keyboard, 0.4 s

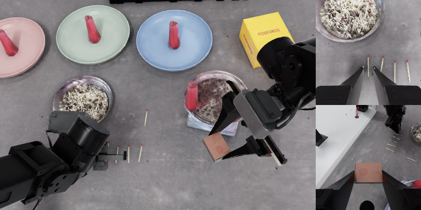R 85 581 219, -70 65 -31, -41 0 91, 48. L -183 681 247, 0 87 49, 100 1 -3, 19. Camera 705, -5 88 46, 100 6 0

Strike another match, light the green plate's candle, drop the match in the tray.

R> x7 L> f10
